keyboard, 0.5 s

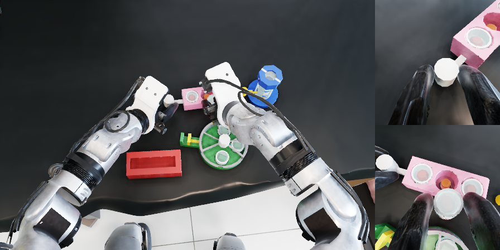R 56 655 298, -28 75 60, 91 1 42, 27. L -44 691 311, 48 59 64, 80 0 -60, 22. Camera 723, 0 94 35, 100 0 0

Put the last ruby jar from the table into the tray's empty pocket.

R> a8 f1 w19 x27 L> x22
